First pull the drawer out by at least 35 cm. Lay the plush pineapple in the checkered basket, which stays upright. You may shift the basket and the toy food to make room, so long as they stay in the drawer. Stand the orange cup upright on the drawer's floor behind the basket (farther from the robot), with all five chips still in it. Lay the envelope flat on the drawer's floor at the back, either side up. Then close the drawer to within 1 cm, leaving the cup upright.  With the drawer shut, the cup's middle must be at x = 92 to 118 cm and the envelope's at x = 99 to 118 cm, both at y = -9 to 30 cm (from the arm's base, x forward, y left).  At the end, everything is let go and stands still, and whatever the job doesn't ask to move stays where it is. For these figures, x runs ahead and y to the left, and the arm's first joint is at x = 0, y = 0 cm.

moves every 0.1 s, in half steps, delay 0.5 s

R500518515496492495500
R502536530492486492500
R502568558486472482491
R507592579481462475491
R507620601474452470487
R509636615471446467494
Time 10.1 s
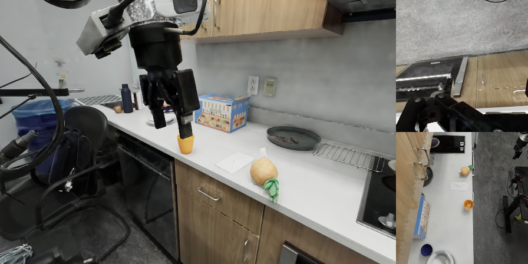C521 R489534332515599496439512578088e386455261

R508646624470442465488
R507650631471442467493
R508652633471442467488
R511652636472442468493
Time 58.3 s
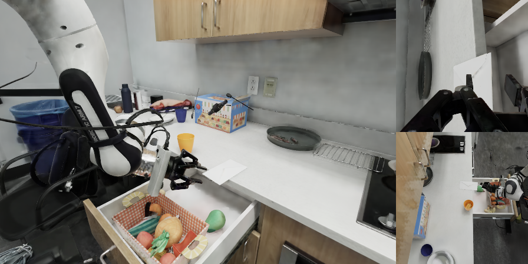C521 R504595393590538523469591472045e424466328

hold
R508518503
R515536509
R528546521500498500500
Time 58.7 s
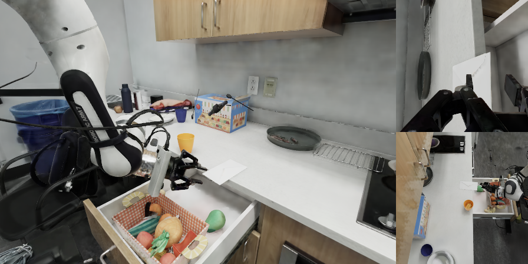C521 R504596393590538523469591472045e424467329

R538550530
R547540541
R552530546
R548520547506500504500
R545514546504500505500
R529510533
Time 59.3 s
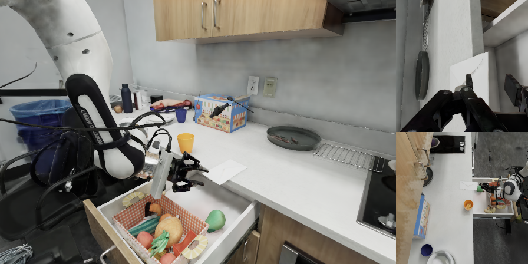C521 R506599394590537523470591471045e425469332

R516510522
R505510511
R500508506
R499508503500498504460
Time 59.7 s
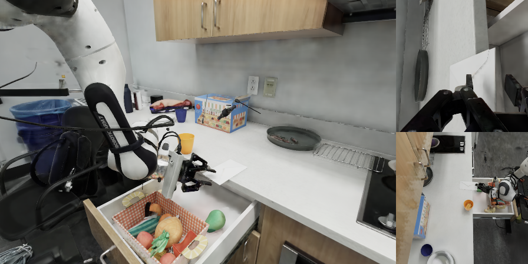C521 R514602400590536523471591472045e428475337

R499506503500498504460
R499504503499498503460
R501502502501498502468
R500502500500498500479
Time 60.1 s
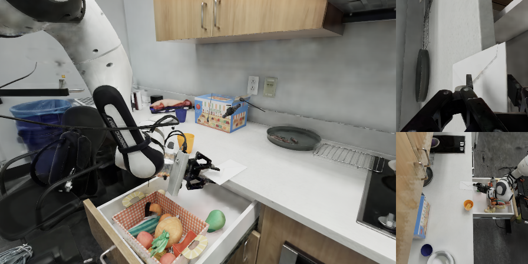C521 R516603403590536523471591472045e429476338

R500500500500500500488
R497504497
R497504497
R497504497
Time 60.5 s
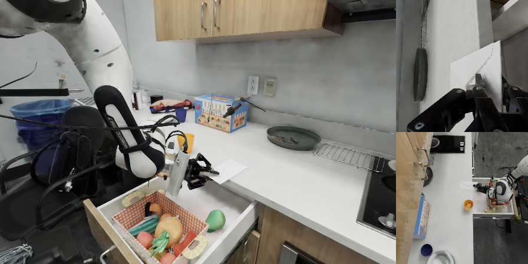C521 R516603403590538524469591472012e430476338

R497504497
R497504497
R497504497
R497504497
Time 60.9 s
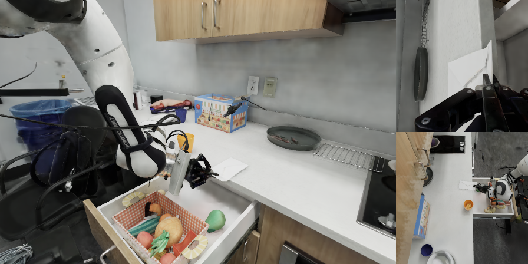C521 R517603403590537524470591472003e430476338

R497504497
R497504497
R497504497
R497504497
R497504497
R497504497
R497504497
R497504497
R485488485
R473474472
R449454450499500503497
R430434430497498503497
R407422411492494508497
R393414399489492511497
R382426398483488516497
R376440400479486522497
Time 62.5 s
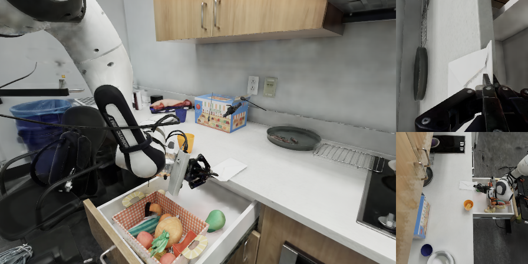C521 R515603402589538524469591471003e429474336

R421484451477490523497
R468522502477494523497
R514554544478498520497
R544578568477500518497
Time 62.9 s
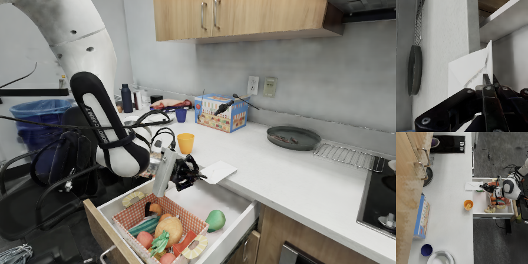C521 R503599393586544525466587466003e426467328

R560594577477502518497
R565604579475502519497
R562606572475500519497
R560604566477500518497
